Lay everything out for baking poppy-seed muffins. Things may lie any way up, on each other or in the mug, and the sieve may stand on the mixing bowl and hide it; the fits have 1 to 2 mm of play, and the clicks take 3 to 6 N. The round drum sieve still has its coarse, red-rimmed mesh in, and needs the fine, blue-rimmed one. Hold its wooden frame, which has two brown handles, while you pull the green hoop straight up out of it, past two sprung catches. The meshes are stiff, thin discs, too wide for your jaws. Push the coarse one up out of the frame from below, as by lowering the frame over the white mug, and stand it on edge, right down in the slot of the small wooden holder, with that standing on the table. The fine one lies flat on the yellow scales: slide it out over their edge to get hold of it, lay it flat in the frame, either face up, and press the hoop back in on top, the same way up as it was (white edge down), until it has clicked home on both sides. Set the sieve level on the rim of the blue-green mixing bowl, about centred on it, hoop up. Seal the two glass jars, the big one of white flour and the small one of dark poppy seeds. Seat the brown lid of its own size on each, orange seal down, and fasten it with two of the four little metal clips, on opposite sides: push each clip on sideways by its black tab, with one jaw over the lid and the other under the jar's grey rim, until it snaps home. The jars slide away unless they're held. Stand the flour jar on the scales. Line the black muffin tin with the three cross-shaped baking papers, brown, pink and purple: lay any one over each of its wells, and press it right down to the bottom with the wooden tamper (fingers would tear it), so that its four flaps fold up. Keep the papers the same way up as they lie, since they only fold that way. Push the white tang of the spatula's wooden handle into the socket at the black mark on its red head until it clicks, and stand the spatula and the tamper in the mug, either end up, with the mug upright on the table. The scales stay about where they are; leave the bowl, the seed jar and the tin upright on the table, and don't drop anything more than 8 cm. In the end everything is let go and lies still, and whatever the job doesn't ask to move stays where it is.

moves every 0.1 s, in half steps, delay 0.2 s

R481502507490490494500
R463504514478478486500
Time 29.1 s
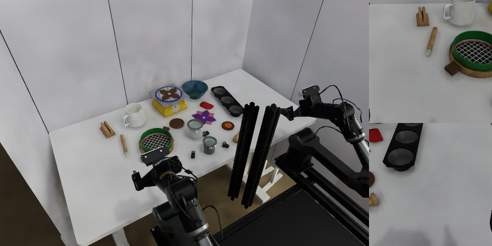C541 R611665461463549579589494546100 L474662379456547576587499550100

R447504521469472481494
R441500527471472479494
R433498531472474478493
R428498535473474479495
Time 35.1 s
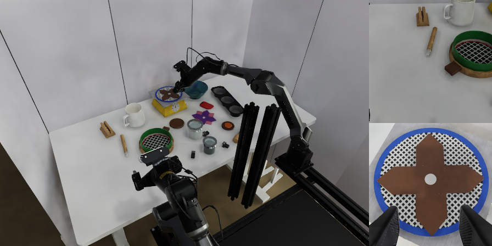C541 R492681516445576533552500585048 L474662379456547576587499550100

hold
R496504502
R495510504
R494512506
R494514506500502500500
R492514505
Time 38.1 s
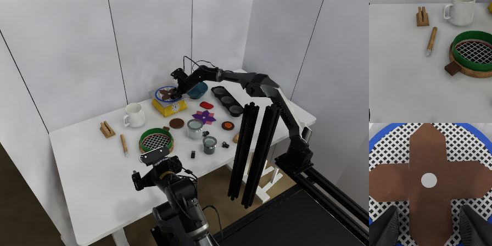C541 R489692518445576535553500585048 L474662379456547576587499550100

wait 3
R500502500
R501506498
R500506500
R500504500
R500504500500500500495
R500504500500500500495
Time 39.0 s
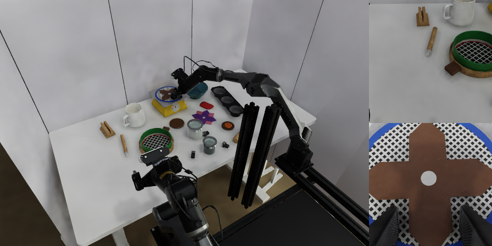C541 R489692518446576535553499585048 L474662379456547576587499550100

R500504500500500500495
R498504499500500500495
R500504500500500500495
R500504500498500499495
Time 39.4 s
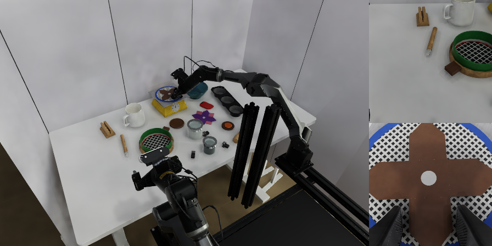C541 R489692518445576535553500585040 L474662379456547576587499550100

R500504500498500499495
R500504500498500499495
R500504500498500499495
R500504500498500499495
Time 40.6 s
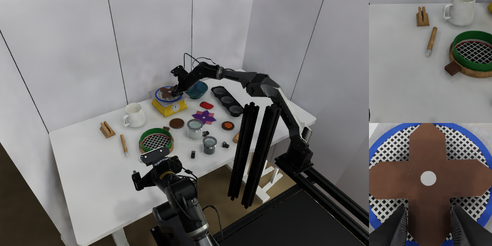C541 R490687517447578534554499584034 L474662379456547576587499550100

R547458470
R553466479498494499500
R568472486499494497500
R583474488498494496500
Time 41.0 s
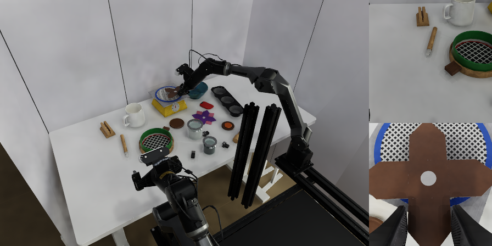C541 R499683511449581530551500586034 L474662379456547576587499550100

R560472495
R560476502502496501500
R571482504502496501500
R583486507500494500500
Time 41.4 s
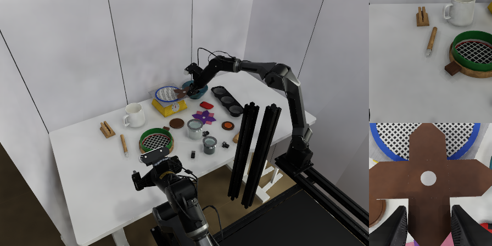C541 R509681509452583526549501587034 L474662379456547576587499550100

R560482509
R557484514502498504500
R567488518
R579492521501498506500
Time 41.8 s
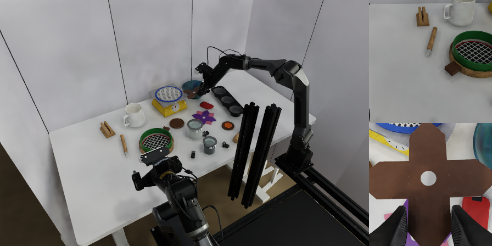C541 R522681509453585523547502588034 L474662379456547576587499550100

R558490520503498507500
R556492523505498508500
R563494528505500508500
R575496531505500508500
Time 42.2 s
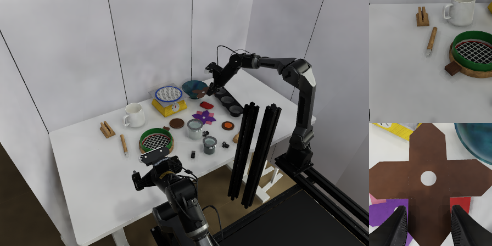C541 R534682512453586521545504589034 L474662379456547576587499550100

R559494527506502506500
R555496529507502507500
R560500535507504507500
R572504540509504508500
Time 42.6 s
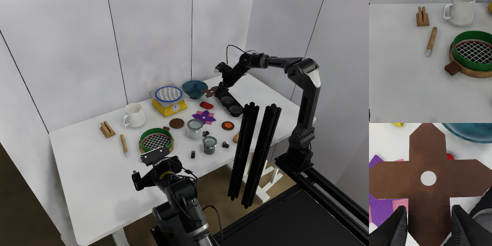C541 R544684515451585520546505589034 L474662379456547576587499550100

R556500535507504507500
R551504539509502508500
R553510547511502509500
R559518556511504509500
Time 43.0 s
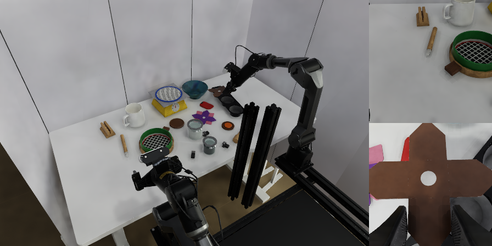C541 R554686520449584521547506588034 L474662379456547576587499550100

R545518545508504505500
R528528553507500504500
R516534564508498505500
R514536575510498506500
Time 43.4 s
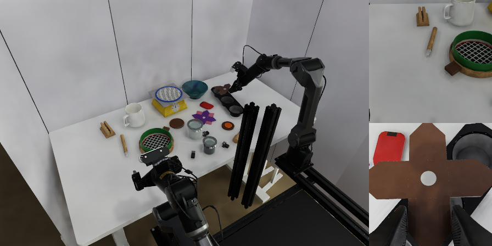C541 R562689527446581525547504588034 L474662379456547576587499550100

R511522561510500506500
R496514552510498504500
R484510544508498503500
R481510542508498503500
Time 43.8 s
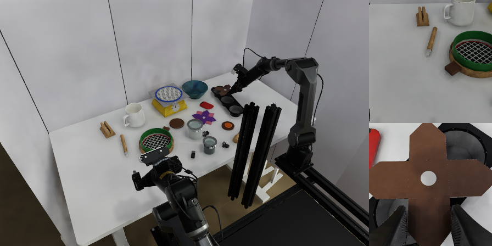C541 R563696536444579525545504589034 L474662379456547576587499550100

R482510536508498503500
R483506532506498501500
R484502525506498501500
R486500522
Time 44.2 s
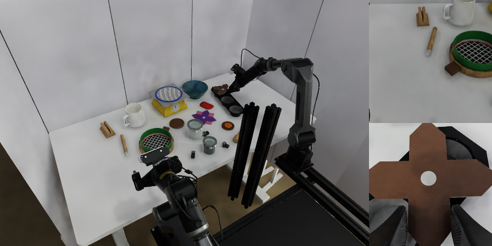C541 R561699541442578525543503590034 L474662379456547576587499550100

R488502519
R487502520
R487502520505498503500
R491498518
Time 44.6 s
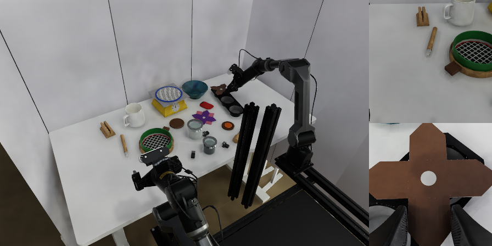C541 R559701544442577525542502591034 L474662379456547576587499550100

R495496511
R497494508
R497492508
R499492506
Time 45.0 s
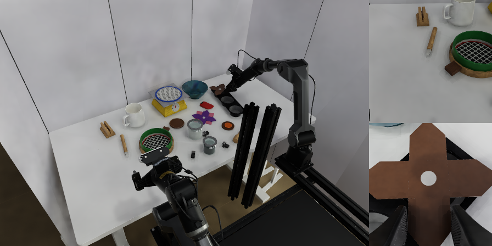C541 R558701545441577525541502591034 L474662379456547576587499550100

R499492506
R499494506
R500496504
R500496504
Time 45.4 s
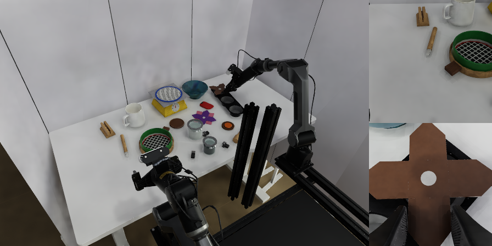C541 R558701545441577525541501591034 L474662379456547576587499550100

hold
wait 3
R503508507503502499500
R506516513
R505520510
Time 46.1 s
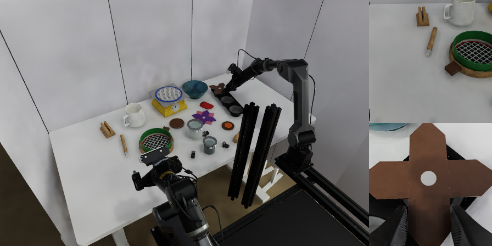C541 R558701546441576527542500591034 L474662379456547576587499550100

R503522502
R504520500
R504520498
R505518496
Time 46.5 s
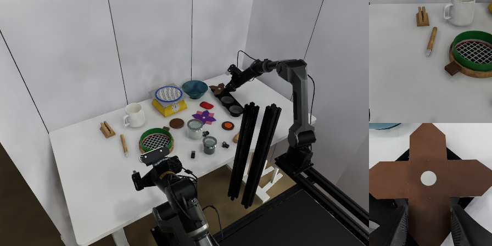C541 R558702548441575528542499591034 L474662379456547576587499550100

R506516494
R506514494
R506512494
R506512494
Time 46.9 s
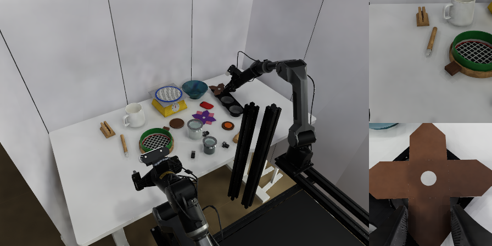C541 R558703548441575529542498591034 L474662379456547576587499550100

R505510496
R504506498498500499514
R501504498498500499512
R501502498500500500505
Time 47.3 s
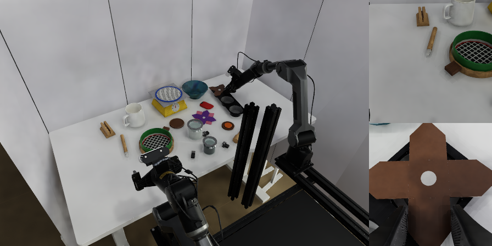C541 R558704547441576528542499591037 L474662379456547576587499550100

hold
hold
hold
R508484495
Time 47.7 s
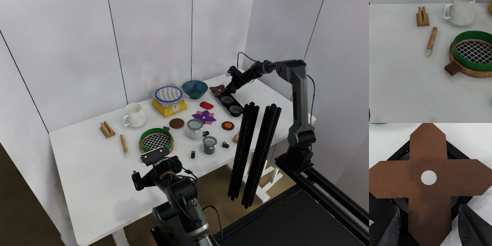C541 R558705547441576528542499591046 L474662379456547576587499550100

R515468491
R522456488
R525444487
R495452466497494498500
R467464447492490495500
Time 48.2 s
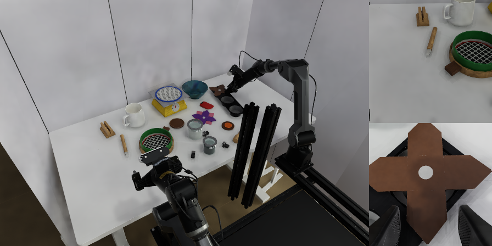C541 R561702547442576529543498590046 L474662379456547576587499550100

R445474433489488491500
R450480440493490493500
R454482438491492492500
R454484434492492490500
